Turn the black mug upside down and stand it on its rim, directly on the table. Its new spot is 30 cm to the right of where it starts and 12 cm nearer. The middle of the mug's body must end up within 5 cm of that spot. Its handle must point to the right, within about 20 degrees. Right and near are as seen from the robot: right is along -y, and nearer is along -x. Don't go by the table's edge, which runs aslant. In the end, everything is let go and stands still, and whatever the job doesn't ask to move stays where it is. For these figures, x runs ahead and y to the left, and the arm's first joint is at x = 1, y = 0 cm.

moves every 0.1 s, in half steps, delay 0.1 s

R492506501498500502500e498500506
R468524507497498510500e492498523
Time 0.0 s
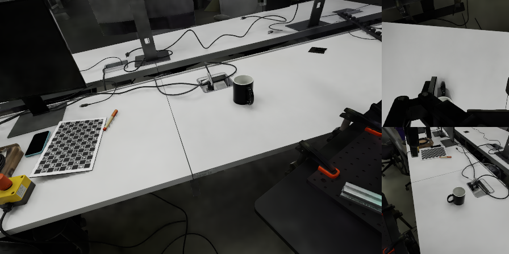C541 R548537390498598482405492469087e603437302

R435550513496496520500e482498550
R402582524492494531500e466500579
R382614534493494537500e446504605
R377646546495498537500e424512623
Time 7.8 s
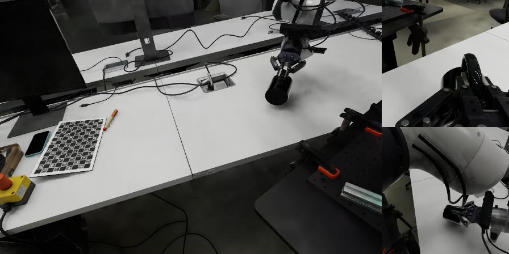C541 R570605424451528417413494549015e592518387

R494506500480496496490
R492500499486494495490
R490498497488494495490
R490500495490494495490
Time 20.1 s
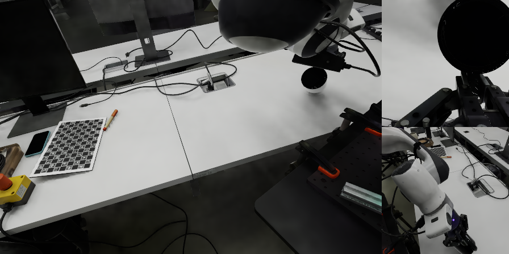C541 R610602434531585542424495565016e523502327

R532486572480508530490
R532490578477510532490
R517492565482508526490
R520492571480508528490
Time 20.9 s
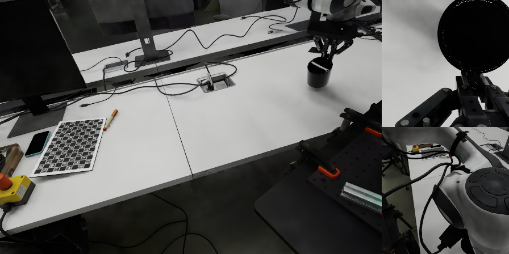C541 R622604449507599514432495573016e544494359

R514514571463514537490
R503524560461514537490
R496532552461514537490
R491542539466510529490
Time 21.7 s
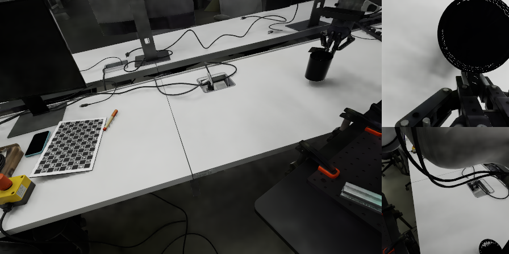C541 R628610461477597489441495581016e574499381

R476538500484500501490
R478534498488500499490
R477534494488502501490
R477534492490502501490
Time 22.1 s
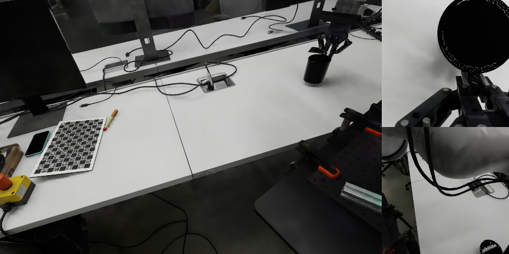C541 R628613462477596487441497581016e576503382

R479536494490502501490
R479532494490502501490
R480526496492502501490
R480522496492502501490
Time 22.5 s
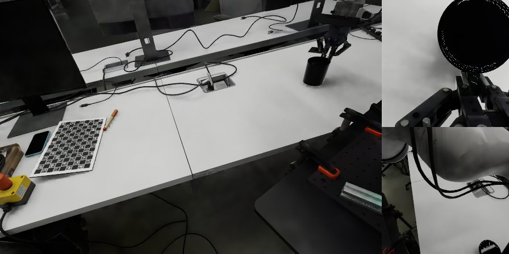C541 R628615461477596486441498580016e576504383

R480520496492502501490
R480518498492502501490
R480520496492502501490
R482518495494502500490
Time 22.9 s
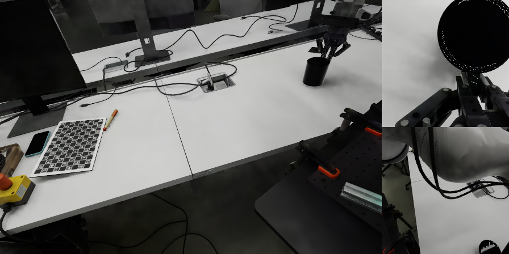C541 R627616461477596485441499581016e576505383

R488514495
R492508497
R496508496
R498508496
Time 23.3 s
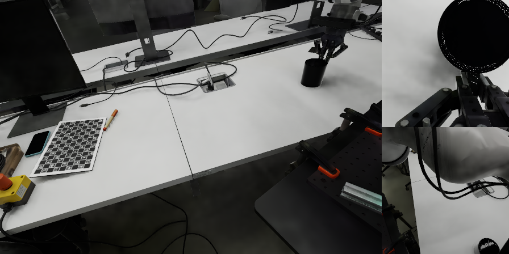C541 R626616462477596483441500581016e576506383

R498508496
R498508496
R498508496
R498508496
R498508496
R498508496
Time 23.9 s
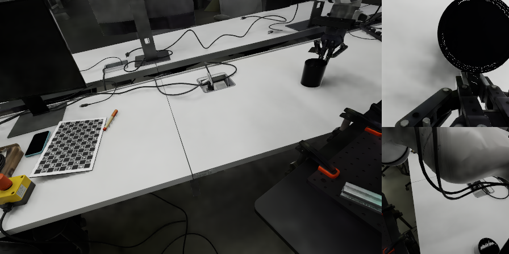C541 R625616461476596483442500581016e576506383

R498508496
R498508496
R498508496500500500540
R498508496500500500540
R500506496500500500540
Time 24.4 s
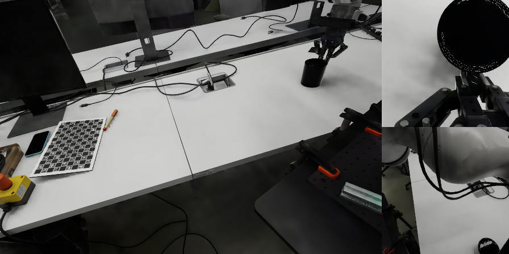C541 R625618461476596483442500581027e576507383

R502498502500500498533
R507478507502500500540
R509464513504500500540
R515440515502500500531
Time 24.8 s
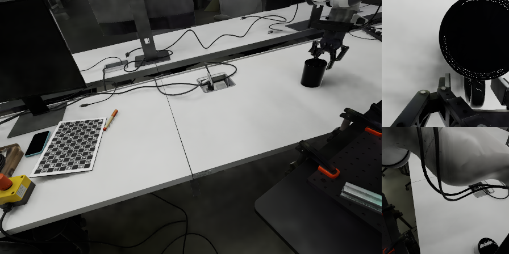C541 R625619460477596482441501581065e576507383

R517418517502500502522
R517406515500500502512
R515400513
R511424507
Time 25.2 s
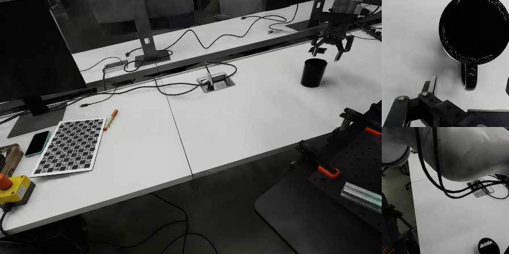C541 R628610463478596483441501581087e576505383

R506448502
R504470498
R506482496
R506484496
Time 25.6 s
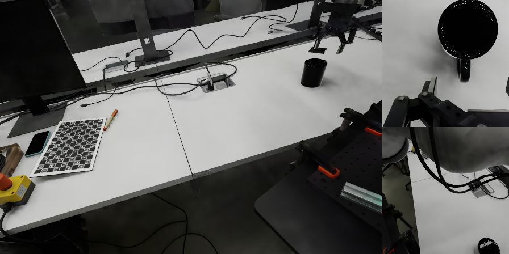C541 R628605464477596484441500581087e577503383

R506484496
R502484498
R498484502
R496490502
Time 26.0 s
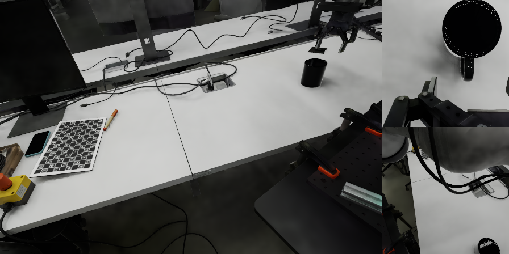C541 R629604463478596482441501581087e577502383

R496496502
hold
R498504498
R500504498
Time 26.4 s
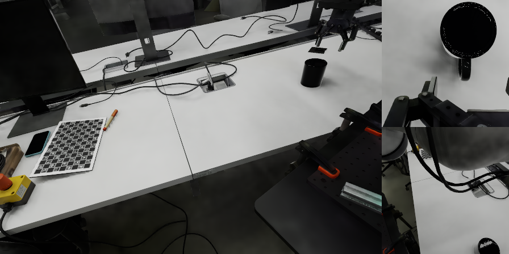C541 R628603463476596483441500581087e578500383

hold
hold
hold
hold
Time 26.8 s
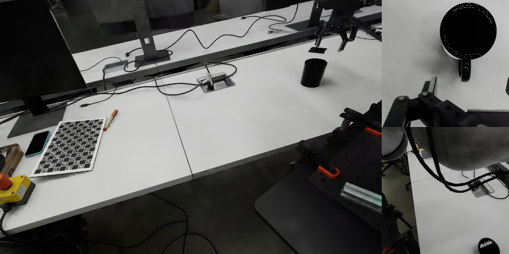C541 R628603463476595482441500581087e578500383

hold
hold
hold
hold
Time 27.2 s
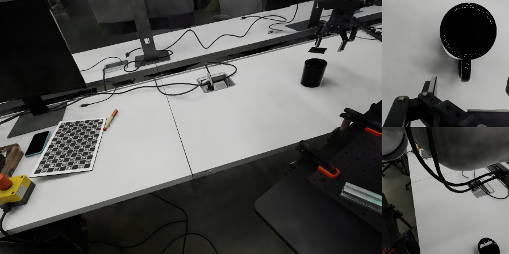C541 R628603463476595482441500581087e578500383

hold
hold
hold
hold
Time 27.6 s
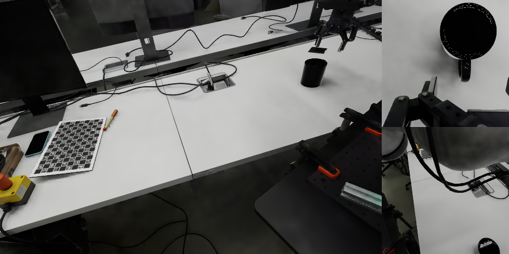C541 R628603463476595482441500581087e578500383

done
